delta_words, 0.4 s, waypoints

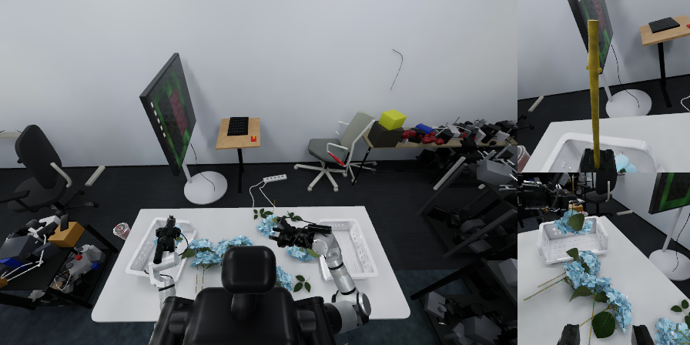R 61 938 501, -85 38 37, 40 0 92, 39. L -514 1027 604, -25 24 94, 94 31 17, 1. Camera 1366, -1 71 70, 100 1 0

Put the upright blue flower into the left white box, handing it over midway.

R right 0 tipaway 0 open 1 L left 78 down 13 away 12 tipaway 1 ccw 11 close 1
